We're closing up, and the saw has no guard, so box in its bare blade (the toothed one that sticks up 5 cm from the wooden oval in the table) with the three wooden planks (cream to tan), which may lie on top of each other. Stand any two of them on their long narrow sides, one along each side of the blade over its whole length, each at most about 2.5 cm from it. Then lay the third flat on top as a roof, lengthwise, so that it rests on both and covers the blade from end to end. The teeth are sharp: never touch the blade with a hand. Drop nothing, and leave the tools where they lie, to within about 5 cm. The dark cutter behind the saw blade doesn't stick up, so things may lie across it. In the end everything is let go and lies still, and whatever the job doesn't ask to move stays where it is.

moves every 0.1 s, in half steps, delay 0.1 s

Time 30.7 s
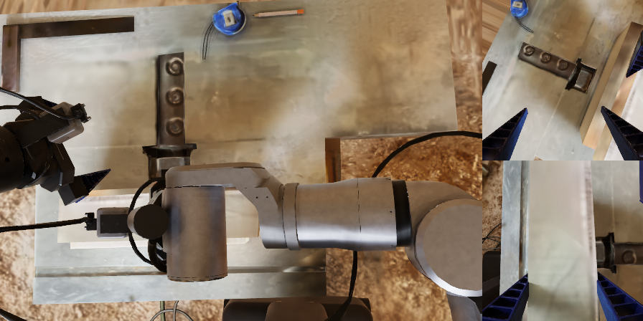C581 R440689244453588498496500600078e534611239 L417675275540587528545508411102e374608194

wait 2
R498512500
R498524500
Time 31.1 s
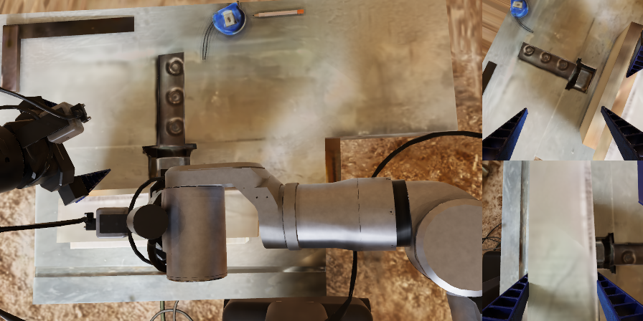C581 R440689245453588498496500600078e534612239 L417675275540587528545508411102e374608194

R500542498
R500550500
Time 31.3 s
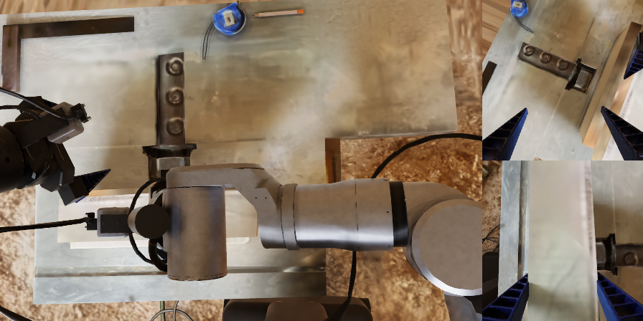C581 R440692245452588498496500600078e533613239 L417675275540587528545508411102e374608194

R500538500
R502522500
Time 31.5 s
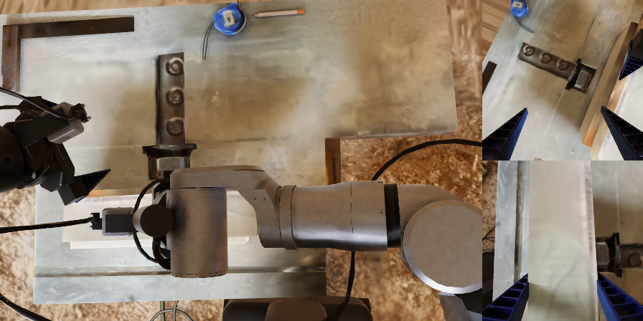C581 R440697244453588498496500600078e533615238 L417675275540587528545508411102e374608194

R502508500500500498526
R502506498500500498526
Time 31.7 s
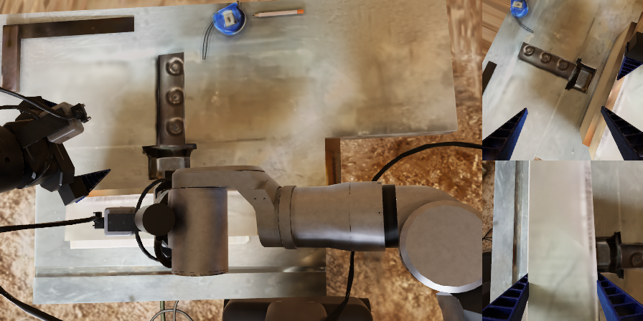C581 R439697245452588498496500600081e533616238 L417675275540587528545508411102e374608194

R502504498500500498519
R504506498
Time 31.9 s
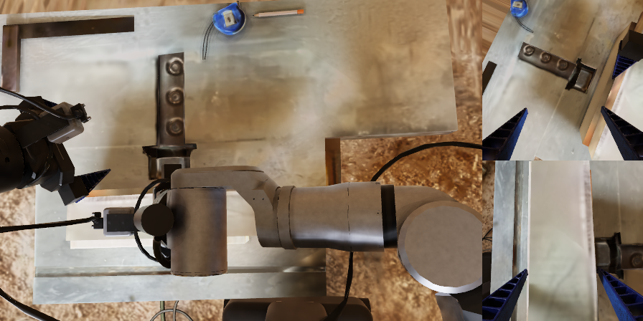C581 R439697245452588498496500600102e532616238 L417675275540587528545508411102e374608194

R504506498
R504506500
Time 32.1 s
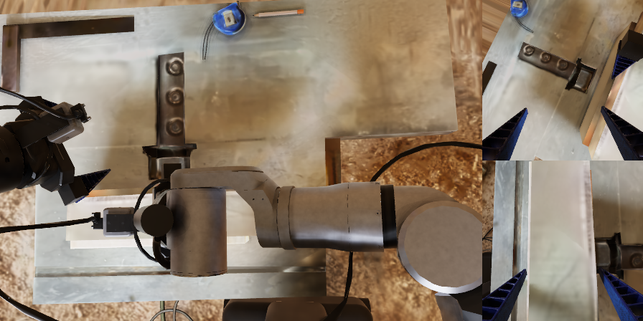C581 R439697245452588498496500600102e532616238 L417675275540587528545508411102e374608194

R504506500
R504504500
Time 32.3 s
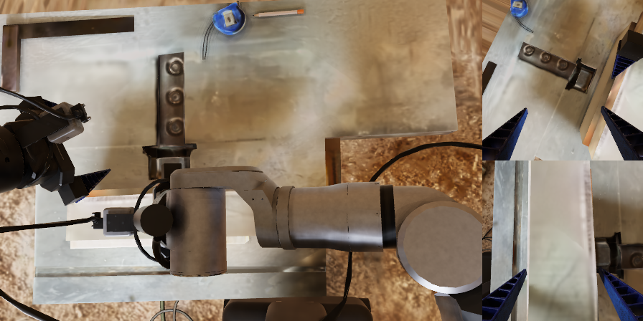C581 R439697245453588498496500600102e532616238 L417675275540587528545508411102e374608194

hold
hold
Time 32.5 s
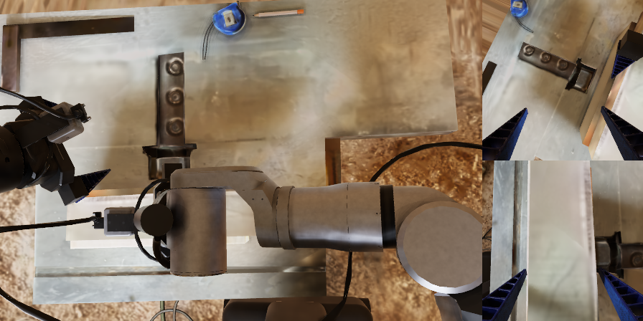C581 R439698245453588498496500600102e532616238 L417675275540587528545508411102e374608194

hold
R500490500
R500478500
R500446500
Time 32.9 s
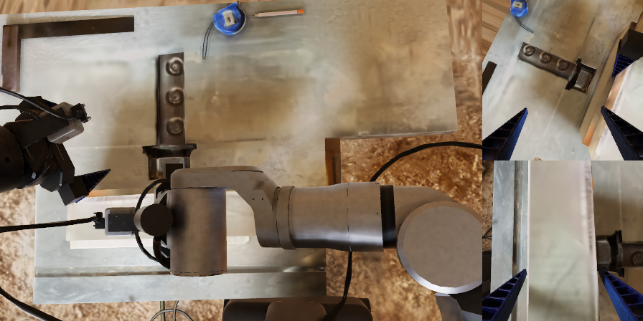C581 R440696245454589498496500600102e533615238 L417675275540587528545508411102e374608194

R502422500
R510402503
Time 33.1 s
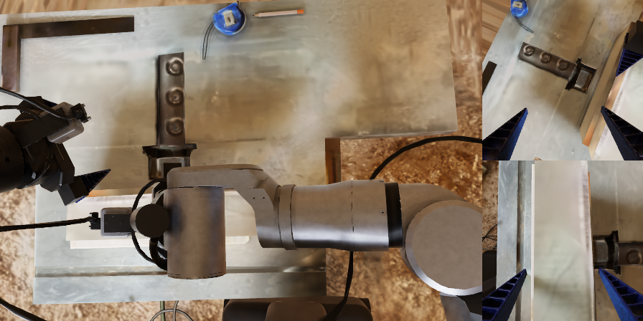C581 R440691244454589498496501600102e533612239 L417675275540587528545508411102e374608194

R518396502
R516418501
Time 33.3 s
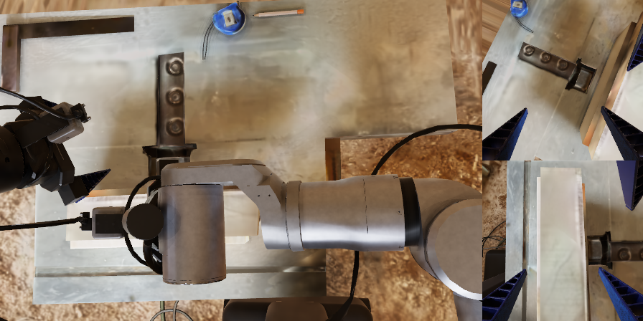C581 R442681245454589498496501600102e535607239 L417675275540587528545508411102e374608194

R510444499
R506474499
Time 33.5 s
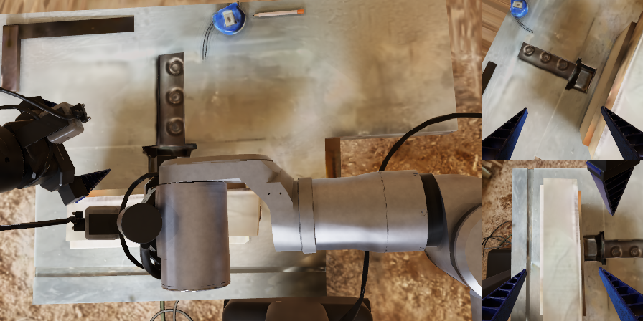C581 R444674245454589498496500600102e538603240 L417675275540587528545508411102e374608194

R500488500
hold
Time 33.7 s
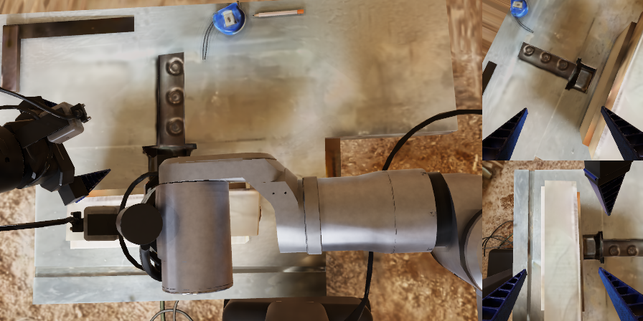C581 R444672245453588498496500600102e538602240 L417675275540587528545508411102e374608194

hold
hold
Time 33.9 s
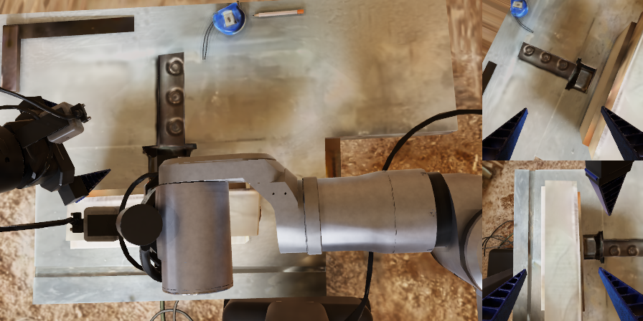C581 R444672245453588498496500600102e538602240 L417675275540587528545508411102e374608194

hold
hold
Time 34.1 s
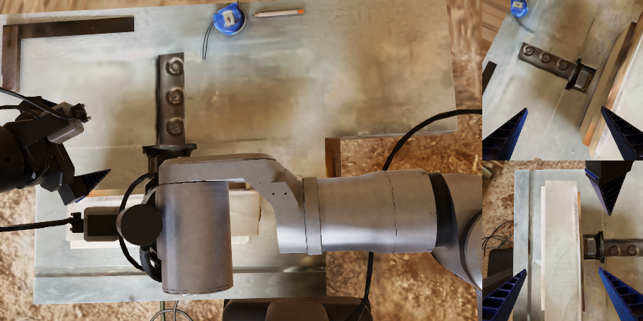C581 R444672245453588498496500600102e538602240 L417675275540587528545508411102e374608194

hold
hold
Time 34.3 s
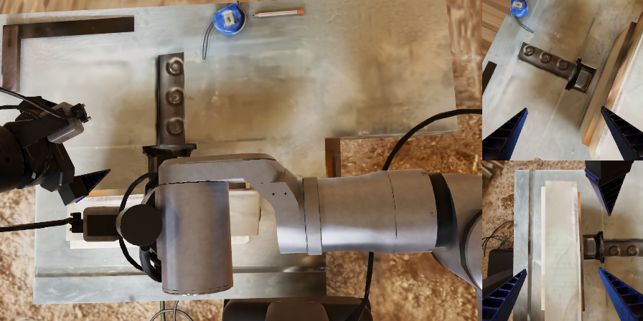C581 R444672245453588498496500600102e538602240 L417675275540587528545508411102e374608194

hold
hold
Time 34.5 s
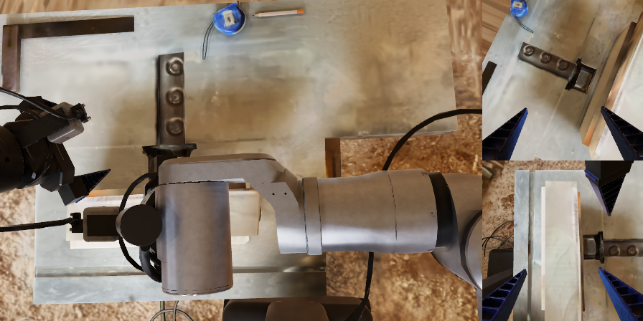C581 R444671245453588498496500600102e538602240 L417675275540587528545508411102e374608194

hold
hold
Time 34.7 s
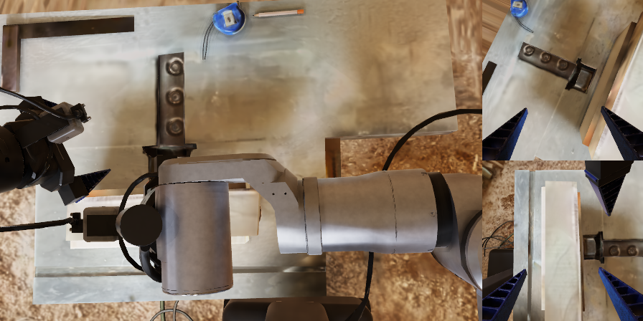C581 R444671245453588498496500600102e538602240 L417675275540587528545508411102e374608194

hold
hold
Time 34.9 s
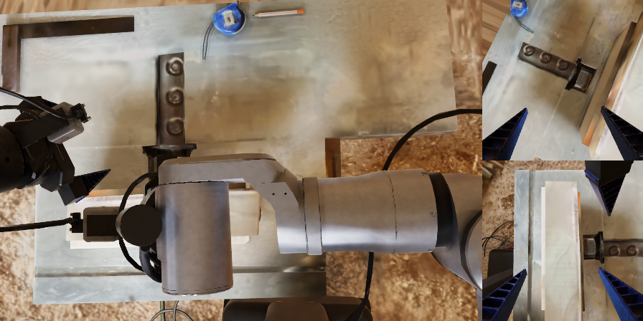C581 R444671245453588498496500600102e538602240 L417675275540587528545508411102e374608194

done
